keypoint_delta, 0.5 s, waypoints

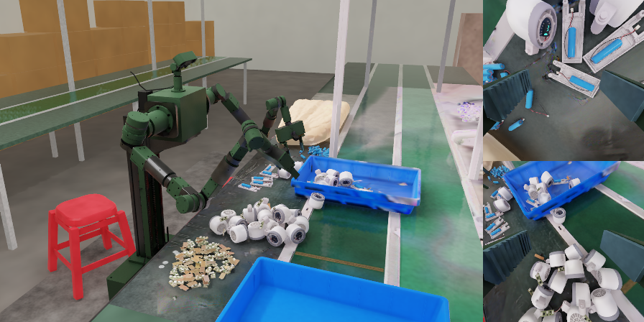R 175 586 1502, 53 72 45, 57 9 -82, 86. L 291 737 2172, 27 96 -10, -85 20 -48, 86. Camera 814, 0 34 94, 100 0 0

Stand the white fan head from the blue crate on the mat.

R621579548446512498485500546 L500500500
